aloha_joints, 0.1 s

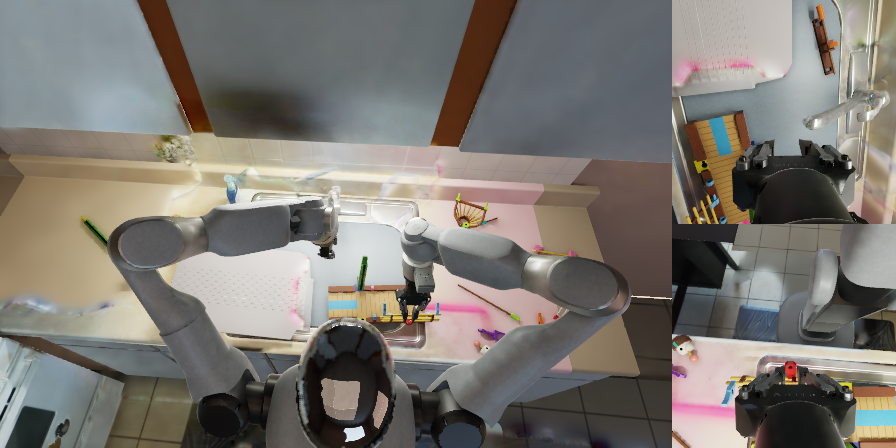R joints -107 -56 68 117 31 44 -68, 258 -179 152, -36 -3 -93, -8 100 0, 17. L joints 108 62 -74 -111 103 -40 -30, 450 44 185, 24 -17 -96, 97 -6 25, 36. Camera -95 11 1228, 52 3 -85, 6 -100 1
[1.885, 1.076, -1.295, -1.935, 1.805, -0.694, -0.532, 0.35, -1.865, -0.979, 1.192, 2.049, 0.547, 0.774, -1.180, 0.17]

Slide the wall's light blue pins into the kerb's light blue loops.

[1.861, 1.088, -1.268, -1.951, 1.663, -0.717, -0.447, 0.36, -1.894, -0.975, 1.222, 2.042, 0.555, 0.770, -1.204, 0.00]
